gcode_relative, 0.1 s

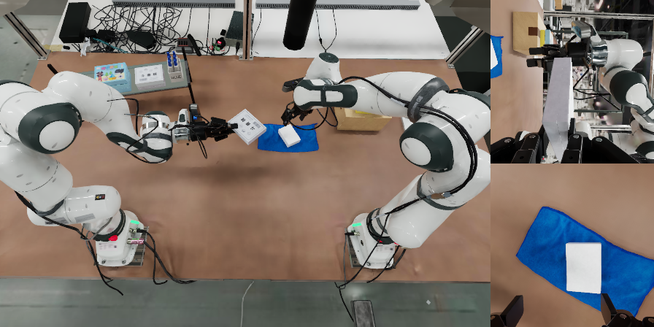R 445 -204 155, -10 17 -98, 45 -87 -19, 88. L 338 51 270, 9 -100 4, 4 4 100, 25. Camera -204 25 1159, 40 -2 -91, 1 -100 2

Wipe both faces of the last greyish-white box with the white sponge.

T1 G91 G1 X-0.1 Y-0.4 Z-4.3 A-1.2 B-0.6 C-0.2 S88.6
T2 G91 G1 X0.1 Y-0.1 Z0.4 A0.0 B0.0 C0.0 S0.1
